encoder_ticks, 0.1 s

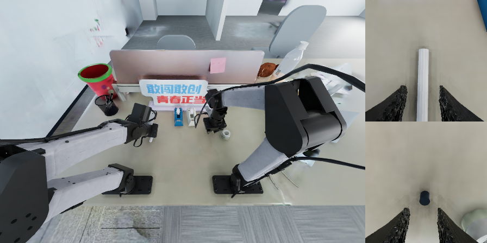R joints 16 96 54 -49 0 7, 257 -158 25, -1 0 -100, 13 -99 0, 36. L joints -17 68 25 -15 -6 -8, 261 162 40, 53 -7 -85, -14 -99 -1, 41. Camera -61 2 567, 58 0 -81, 0 -100 0
2225,3140,2664,1496,2044,2131,36,1853,2817,2334,1872,1985,1957,41

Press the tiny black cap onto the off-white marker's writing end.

2231,3036,2569,1626,2060,2137,35,1839,2749,2286,1842,1977,1945,40
